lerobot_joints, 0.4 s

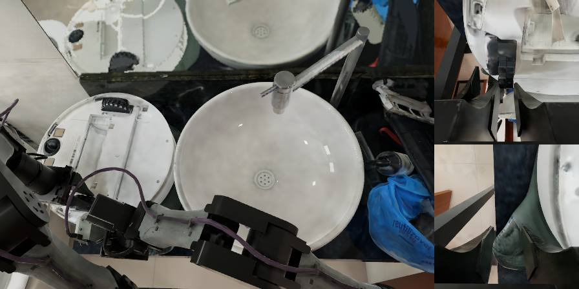R joints 72 140 94 -17 -10 -16, 140 266 39, -3 48 -88, 100 1 -3, 40. L joints 41 112 68 -57 7 -38, 223 370 127, -7 -22 -97, 98 -18 -3, 19. Camera -2 7 930, 41 8 -91, 3 -100 -7
{"right_j1.pos": 72.0, "right_j2.pos": 140.1, "right_j3.pos": 94.0, "right_j4.pos": -16.6, "right_j5.pos": -10.4, "right_j6.pos": -15.8, "right_grip.pos": 46, "left_j1.pos": 41.3, "left_j2.pos": 111.7, "left_j3.pos": 67.6, "left_j4.pos": -57.3, "left_j5.pos": 6.8, "left_j6.pos": -37.9, "left_grip.pos": 22}

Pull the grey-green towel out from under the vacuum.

{"right_j1.pos": 72.7, "right_j2.pos": 139.6, "right_j3.pos": 96.1, "right_j4.pos": -15.3, "right_j5.pos": -9.7, "right_j6.pos": -14.5, "right_grip.pos": 46, "left_j1.pos": 41.6, "left_j2.pos": 111.9, "left_j3.pos": 67.4, "left_j4.pos": -55.4, "left_j5.pos": 6.8, "left_j6.pos": -38.3, "left_grip.pos": 0}
